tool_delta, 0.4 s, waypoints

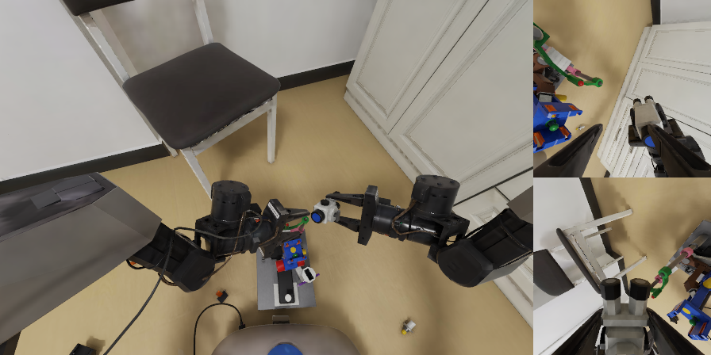R 147 429 176, -84 36 40, 5 79 -61, 46. L 71 431 136, 85 44 28, 27 -83 49, 56. Camera 823, 0 86 51, 100 0 0

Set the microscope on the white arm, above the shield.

R501504500499500501482 L499514485479492477509
